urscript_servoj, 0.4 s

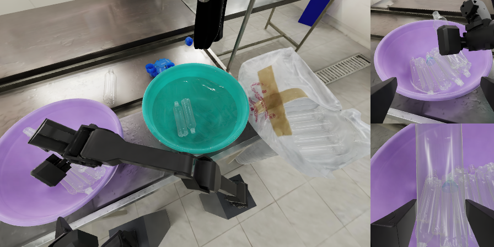R joints 58 124 130 -43 -2 20, 312 278 264, 40 69 -60, 69 -66 -29, 47. L joints 18 31 87 -82 0 1, 90 260 374, 85 28 -44, 31 -95 -1, 86. Camera 49 -19 716, 44 -17 -88, -36 -93 0
servoj([1.0172, 2.1701, 2.2732, -0.7538, -0.0265, 0.3544]) # right
rq_move(117) # right
servoj([0.3220, 0.5381, 1.5249, -1.4347, 0.0034, 0.0102]) # left
rq_move(0) # left

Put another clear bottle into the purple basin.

servoj([1.0917, 2.3497, 2.2631, -0.6448, 0.0031, 0.4050]) # right
rq_move(137) # right
